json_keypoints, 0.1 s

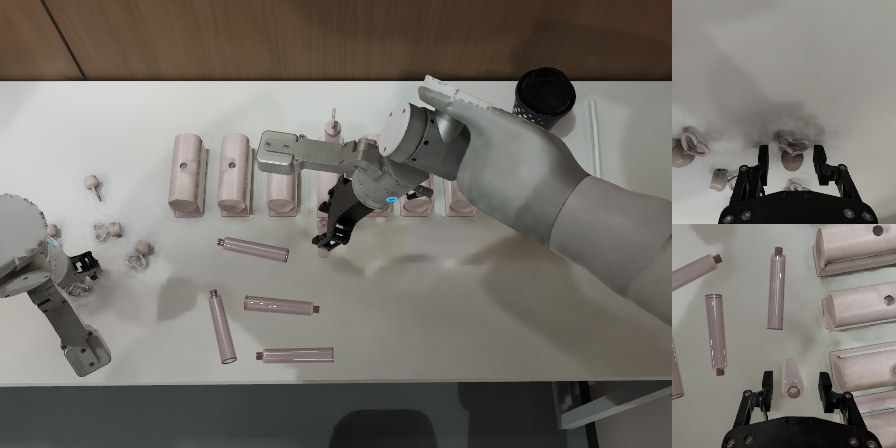R 508 7 95, 7 41 -91, 99 -16 0, 43. L 445 359 25, 21 12 -97, -51 86 -1, 42. Camera 146 3 872, 42 -1 -91, 1 -100 2
{"right": {"points": [499.7, -42.3, 204.6, 477.2, 11.7, 95.3, 539.0, 1.7, 95.5]}, "left": {"points": [420.2, 345.1, 141.3, 429.4, 385.8, 24.6, 461.1, 332.7, 25.0]}}

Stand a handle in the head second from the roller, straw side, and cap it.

{"right": {"points": [498.5, -39.0, 190.2, 488.3, 12.3, 80.7, 523.5, 6.6, 80.6]}, "left": {"points": [421.5, 345.2, 132.7, 441.2, 368.8, 16.3, 451.6, 351.7, 16.3]}}
